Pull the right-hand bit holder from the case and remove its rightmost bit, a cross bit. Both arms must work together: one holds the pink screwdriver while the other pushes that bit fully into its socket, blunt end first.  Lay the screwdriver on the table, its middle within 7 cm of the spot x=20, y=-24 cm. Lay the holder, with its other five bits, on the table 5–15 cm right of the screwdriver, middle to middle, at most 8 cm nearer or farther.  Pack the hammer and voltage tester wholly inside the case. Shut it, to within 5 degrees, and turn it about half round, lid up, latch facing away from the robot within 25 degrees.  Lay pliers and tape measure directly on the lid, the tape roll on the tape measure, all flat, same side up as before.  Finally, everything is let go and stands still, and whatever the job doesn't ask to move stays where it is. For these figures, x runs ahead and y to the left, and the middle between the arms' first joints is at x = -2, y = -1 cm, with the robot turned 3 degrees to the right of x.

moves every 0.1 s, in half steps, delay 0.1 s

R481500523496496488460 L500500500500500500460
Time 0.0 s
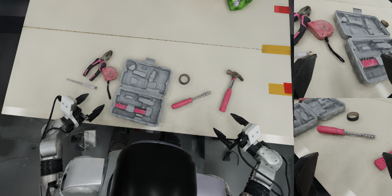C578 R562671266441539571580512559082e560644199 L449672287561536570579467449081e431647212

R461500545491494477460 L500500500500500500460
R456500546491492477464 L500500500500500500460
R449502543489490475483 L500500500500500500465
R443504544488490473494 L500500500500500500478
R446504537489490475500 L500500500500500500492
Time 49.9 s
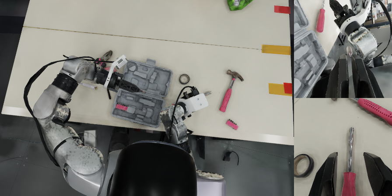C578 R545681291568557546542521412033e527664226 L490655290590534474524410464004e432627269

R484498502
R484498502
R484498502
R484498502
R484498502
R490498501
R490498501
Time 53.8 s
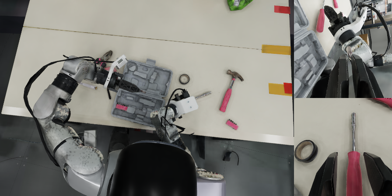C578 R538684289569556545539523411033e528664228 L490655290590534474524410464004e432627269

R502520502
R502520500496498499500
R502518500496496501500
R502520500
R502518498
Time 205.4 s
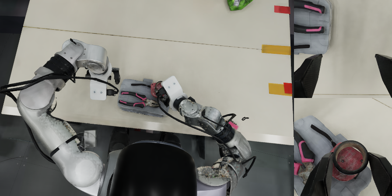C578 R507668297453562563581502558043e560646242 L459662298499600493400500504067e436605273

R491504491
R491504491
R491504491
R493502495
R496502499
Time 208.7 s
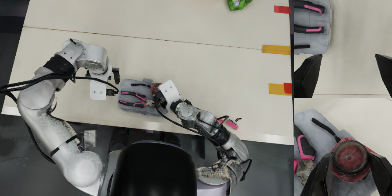C578 R505674296453561564581502559043e559648240 L459662298499600493400500504067e436605272

R503508496
R503508496
R503508496
R503508496
R503506496
R503506496
R501506496
R503506496
R503506496
R501506496
R504506498
R503506496
R503506496
R503506496
R504506498
R503506496
R502506498
R502506498
R504506498
R501506496
R501506496498500498517
R501506496498500498517
R502506498498500498511
R504506499
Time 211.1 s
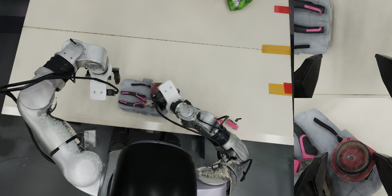C578 R504674296452561563580502559058e560648240 L459662298499600493400500504067e436605272

R504506498
R504506498
R504506498
R504504499
R508478499
R510452499
R534442496
R548436500507500505500
R561444500507500505500
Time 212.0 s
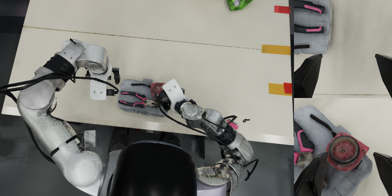C578 R511670295456565561581500558058e562644240 L459662298499600493400500504067e436605272

R559446501507498507500
R561448502509498509500
R559452506509498509500
R536458512511498507500
R532464516513500506500
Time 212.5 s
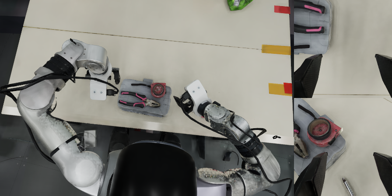C578 R526665292455566560581503558058e571635231 L459662298499600493400500504067e436605272

R534472512511500505500
R538472513510502503500
R528470515510500503500
R522474513510500503500
R520476514510500503500
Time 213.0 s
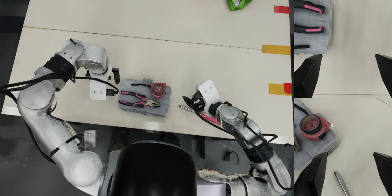C578 R533663291454566560581504558058e573630226 L459662298499600493400500504067e436605272

R520476514510500503500
R518476514510500501500
R518476514510500501500
R516478514510500501500
R512478515510502501500
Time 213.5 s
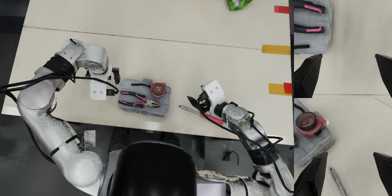C578 R537663291454565560581504558058e574629224 L459662298499600493400500504067e436605272

R506478515510502501500
R504478514510500501500
R502480512508500501500
R502480512508500501500
R502480512508500501500
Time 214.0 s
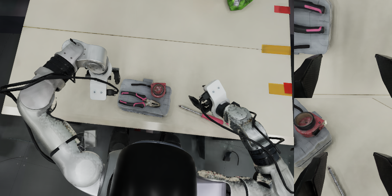C578 R538662291454565561581504558058e574628223 L459662298499600493400500504067e436605272

R502480514510500501500
R502480514508500501500
R502480514508500501500
R502482512508500501500
R501482510508500501500
R502482512508500501500
R500480512510500501500
R500480512510500501500
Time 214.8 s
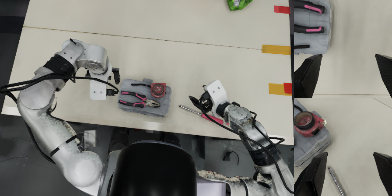C578 R538662291454565560581504558058e574628223 L459662298499600493400500504067e436605272

R500480514510500501500
R500478512510500501500
R500480512508500501500
R498478512508500501500
R498480512508498501500
R500482512508498501500
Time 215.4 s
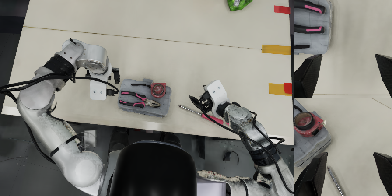C578 R538662291454565561581503558058e574628223 L459662298499600493400500504067e436605272

R498482512508498501500
R500482512508500501500
R500482512508500501500
R499482510508500501500
R499482510508500501500
R499482510508500501500
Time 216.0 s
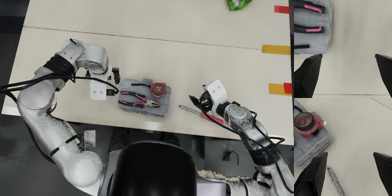C578 R538662291454565561581503558058e574628224 L459662298499600493400500504067e436605272

R499482510508500501500
R497482510508500501500
R498480512508500501500
R498480512508498501500
R497480510508498503500
R499482510508500503500
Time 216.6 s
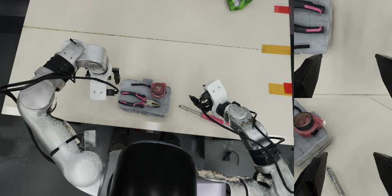C578 R538662291454565561581503558058e574628224 L459662298499600493400500504067e436605272

R499482510508500501500
R500480512510500501500
R500480512510500501500
R498480512508498501500
R498478512508498501500
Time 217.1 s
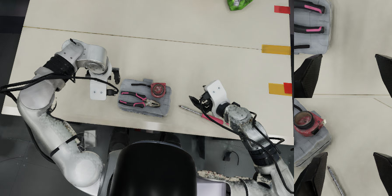C578 R538662291454565561582504558058e574628223 L459662298499600493400500504067e436605272

R500480512508500501500
R499484510508500501500
R499484510508500501500
R499482510508500501500
R497482510508500503500
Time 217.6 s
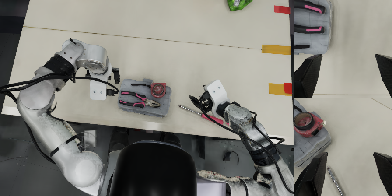C578 R538662291454565561581503558058e574628223 L459662298499600493400500504067e436605272

R497482510508498503500
R498480512508498501500
R500480512508500501500
R500482512508500501500
R499484510508500501500
